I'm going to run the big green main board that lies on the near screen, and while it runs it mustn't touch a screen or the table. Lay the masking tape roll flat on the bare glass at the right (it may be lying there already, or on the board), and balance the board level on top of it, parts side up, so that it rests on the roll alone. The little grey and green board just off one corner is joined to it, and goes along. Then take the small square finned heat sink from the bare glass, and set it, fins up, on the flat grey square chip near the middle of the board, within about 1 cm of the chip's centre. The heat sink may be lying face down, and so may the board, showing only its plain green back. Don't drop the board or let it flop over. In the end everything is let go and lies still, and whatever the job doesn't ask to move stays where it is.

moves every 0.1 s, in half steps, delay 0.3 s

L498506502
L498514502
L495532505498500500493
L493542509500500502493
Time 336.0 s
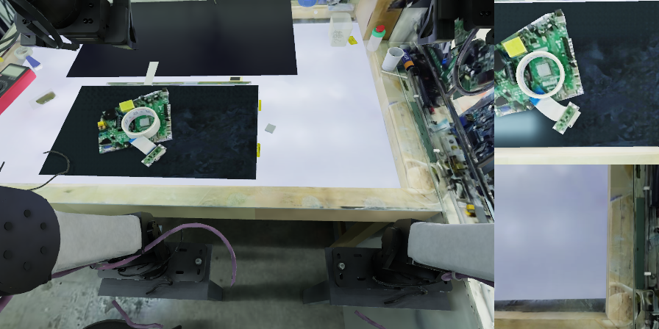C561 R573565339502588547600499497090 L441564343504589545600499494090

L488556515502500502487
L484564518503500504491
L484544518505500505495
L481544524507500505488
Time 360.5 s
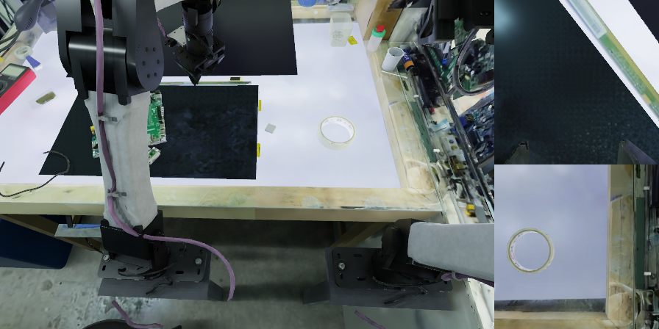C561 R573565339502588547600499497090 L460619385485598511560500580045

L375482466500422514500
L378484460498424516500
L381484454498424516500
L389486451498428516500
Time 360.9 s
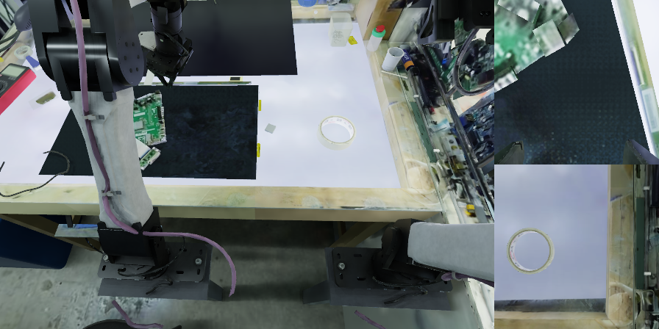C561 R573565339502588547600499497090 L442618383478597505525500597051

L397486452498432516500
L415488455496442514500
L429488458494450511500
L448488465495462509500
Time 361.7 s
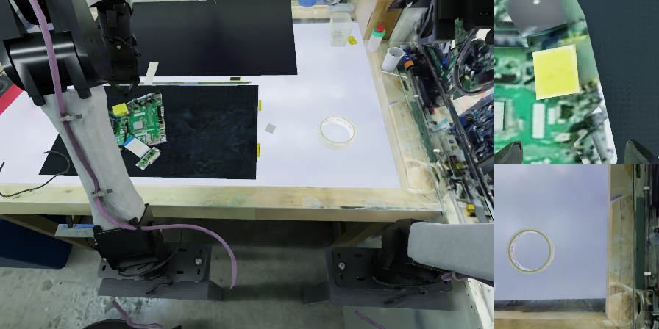C561 R573565339502588547600499497090 L417618375471595493469497595051

L488488480491496505500
L486488480491496505500
L488490480492496503500
L488490480492496503500
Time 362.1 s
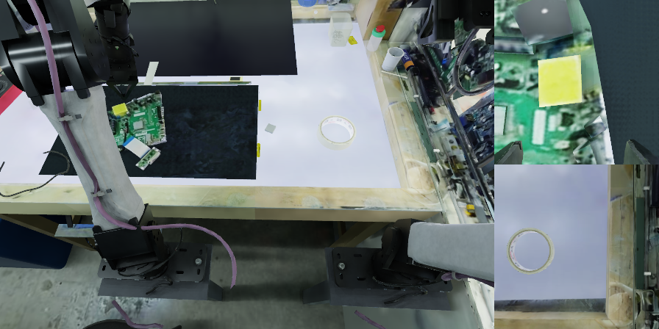C561 R573565339502588547600499497090 L416618375470595493466497594051

L488490482492496503500
L488488480492496503500
L488490480492496503500
L488490480492496503500
L488490480492496503500
L488490480492496503500
L488488482492496503500
L488490484494496503500
L491492489496498503500
L495496489
L497496492
L497496492
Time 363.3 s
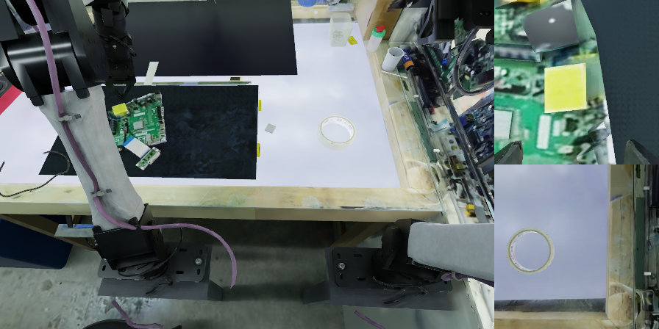C561 R573565339502588547600499497090 L415617374470595491465498594051

L497496492
L497496492
L497496492
L497496494
L499496494
L499496496
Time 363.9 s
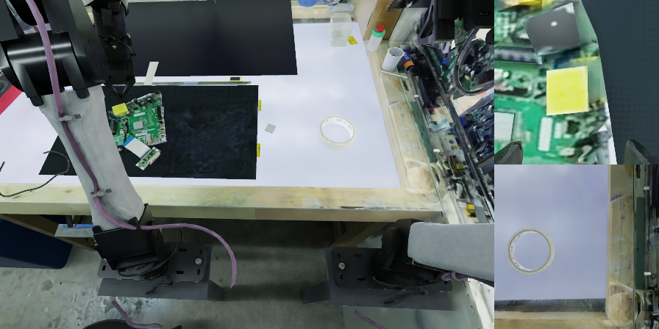C561 R573565339502588547600499497090 L415617373469595490465499594051

L497502494
L497506494
L493516491
L491524489
L489534489498498502500
L487538492
L485542494
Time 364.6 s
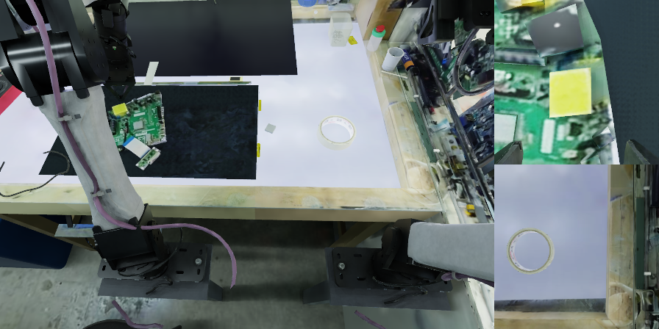C561 R573565339502588547600499497090 L415619372469595488465500594051

L485544494
L486538498
L488532500
L490528501
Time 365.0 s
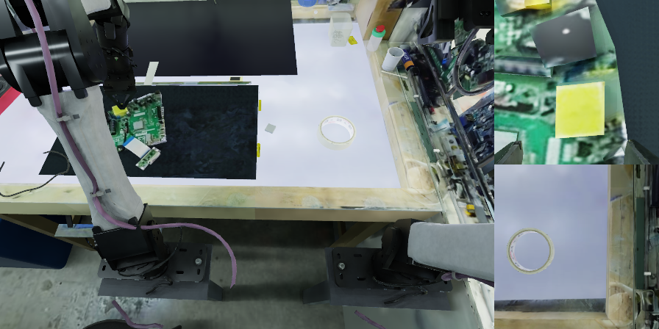C561 R573565339502588547600499497090 L413624370469594487463501593051

L490528497
L490522497
L490522497
L490524497
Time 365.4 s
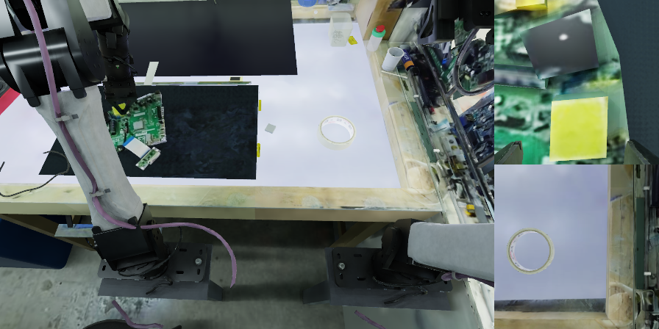C561 R573565339502588547600499497090 L412628370469594488462499593051

L493520495
L495520493
L495516495
L497512496
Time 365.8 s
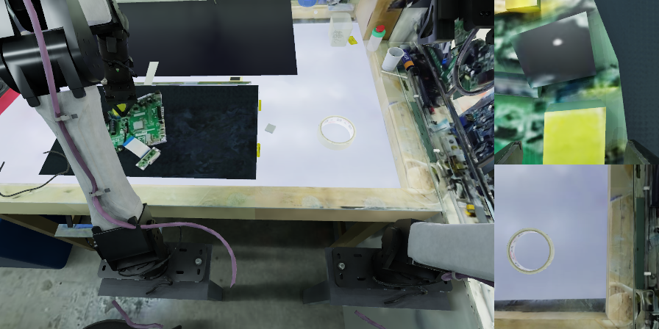C561 R573565339502588547600499497090 L411630370469594489462499593051

L497512494
L497510494
L497510494
L497508494
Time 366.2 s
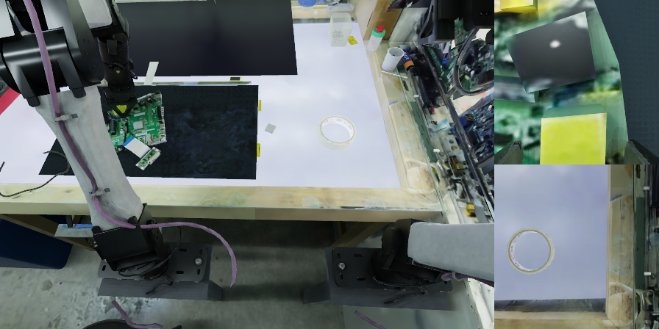C561 R573565339502588547600499497090 L411630371469594489462498593051

L497508494
L497510494
L497510494
L497508494
L497508494
L497508494
L497510494
L497510494
L497510494
L497508494
L497508494
L499508494
L499506494
L499506494
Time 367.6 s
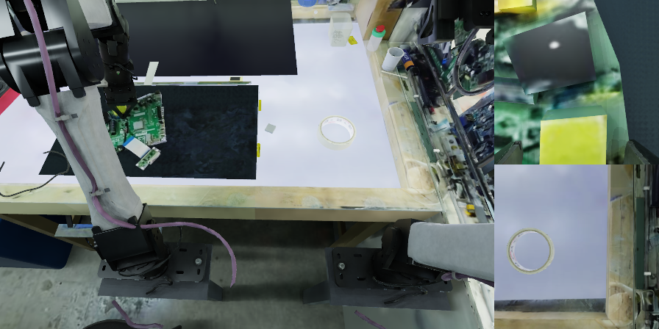C561 R573565339502588547600499497090 L410631370469594489463499593051

L499506496
L499506496
L499506496
L499506496
L499506496
L499506496
L499504496
L499504496
L501504496
L501504496498500500460
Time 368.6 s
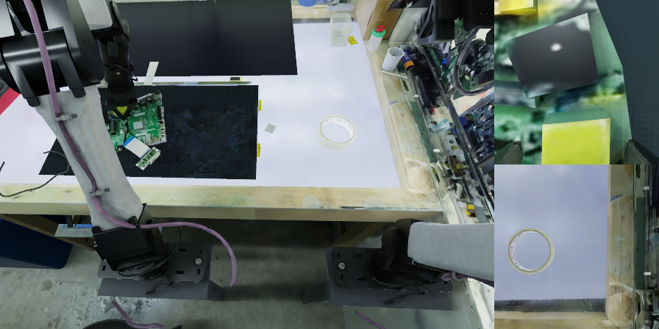C561 R573565339502588547600499497090 L410631370469594489463499593051

L500502498500500500460
L498502498500500500468
L500502498498500500470
L500502498498500500470
L500502498500500500470
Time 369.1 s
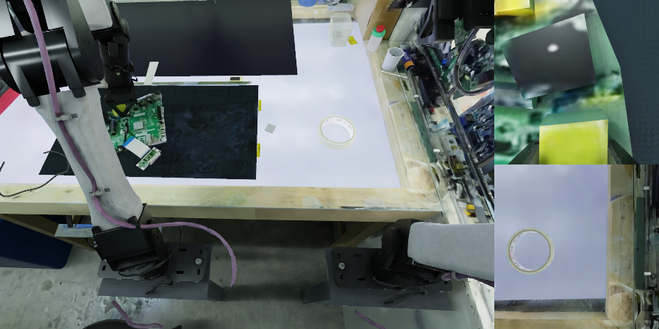C561 R573565339502588547600499497090 L410632370469594489463499593031

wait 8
L500496498
L500488498
L500472498
L500454498
L502430498498502498490
L504406501
L511394506500510498490
L522392505501516496490
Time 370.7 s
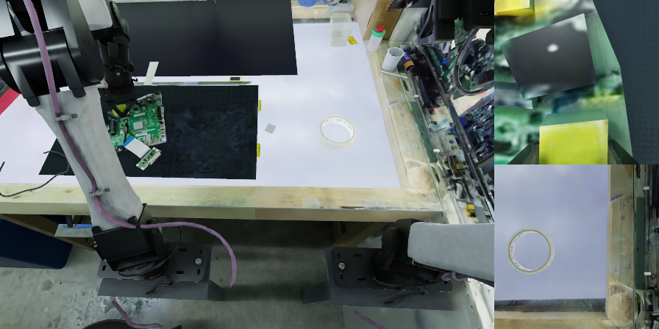C561 R573565339502588547600499497090 L410629370469594487463501593031

L538404503499526494490
L548408506499534490490
L563422514502546488490
L570432517502552486490
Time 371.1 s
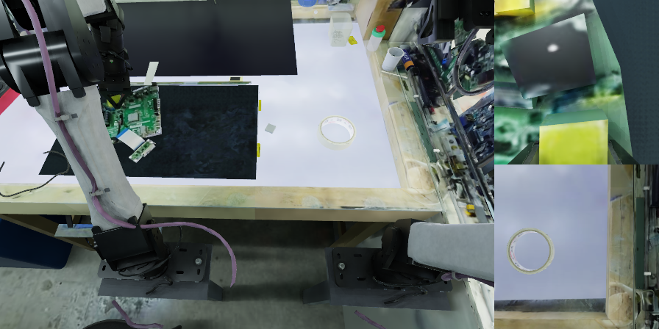C561 R573565339502588547600499497090 L411623371469594486467503594031

L574442518504556486490
L574448518502558486490
L575452514502558486490
L575456516504558486490
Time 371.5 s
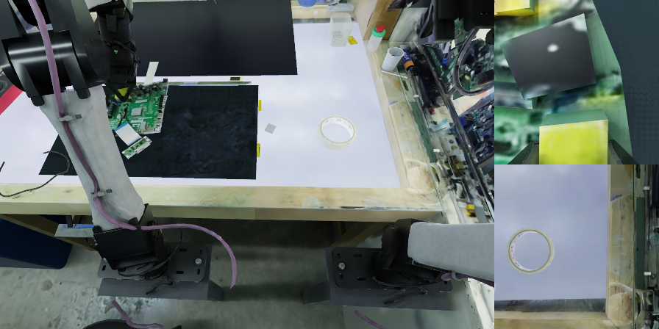C561 R573565339502588547600499497090 L419619373472596490489507599031

L575456514504560486490
L575454516506560485490
L574452518508560485490
L575452516510560485490
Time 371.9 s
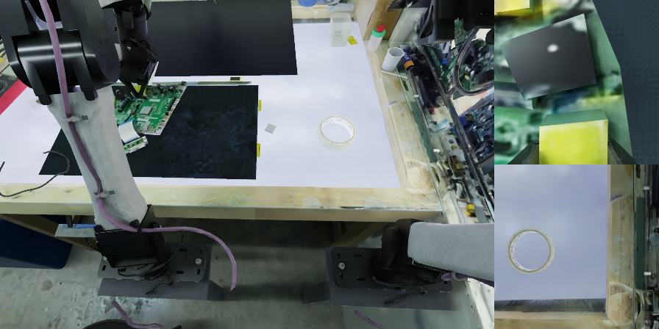C561 R573565339502588547600499497090 L431619374477597494521511597031

L575452514510560487490
L577454514510560487490
L577452514510560487490
L577454512510560487490
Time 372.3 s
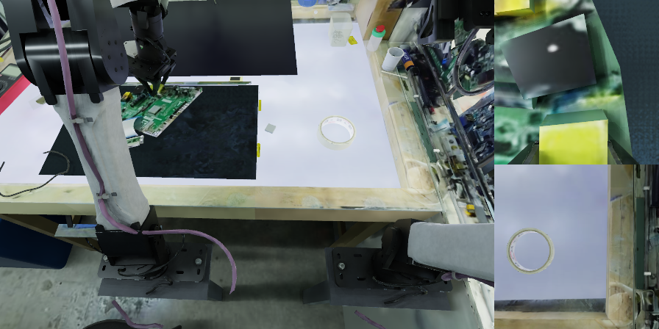C561 R573565339502588547600499497090 L440619375481598497544511589031

L575454510510560487490
L576452508512560485490
L576452506512560485490
L578450506514560486490
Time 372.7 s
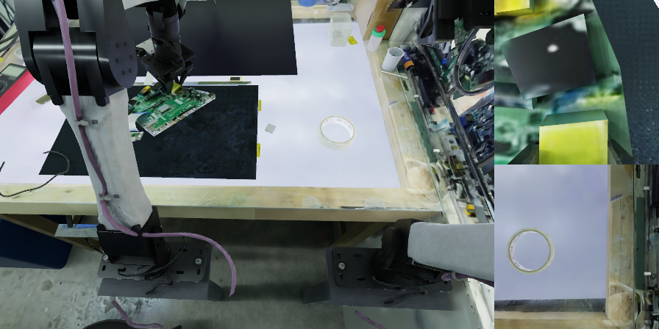C561 R573565339502588547600499497090 L450619375486599500568510572031

L578450504514560486490
L580452504514560486490
L578452502514560486490
L578452502514560486490
